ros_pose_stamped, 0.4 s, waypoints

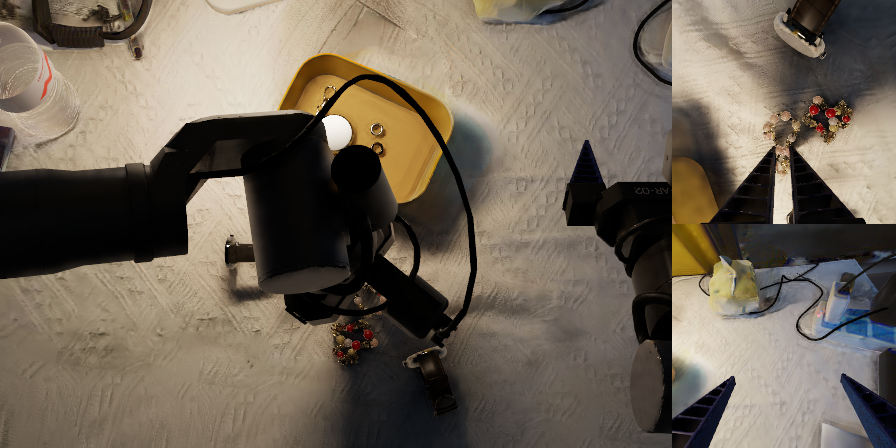R 439 -223 91, 81 11 -58, 14 -99 0, 103. L 286 25 13, -12 -23 -97, -88 48 0, 16. Camera 184 28 1011, 16 2 -99, 14 -99 0
right_pose: {position: {x: 0.4387, y: -0.2228, z: 0.0907}, orientation: {x: -0.887, y: -0.063, z: -0.456, w: 0.032}}
right_gripper: {position: 0.1034}
left_pose: {position: {x: 0.2865, y: 0.0252, z: 0.0125}, orientation: {x: 0.506, y: -0.853, z: 0.066, w: 0.111}}
left_gripper: {position: 0.0157}

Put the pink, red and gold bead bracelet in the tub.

left_pose: {position: {x: 0.3167, y: 0.0327, z: 0.0622}, orientation: {x: 0.657, y: -0.746, z: 0.074, w: 0.081}}
left_gripper: {position: 0.0000}
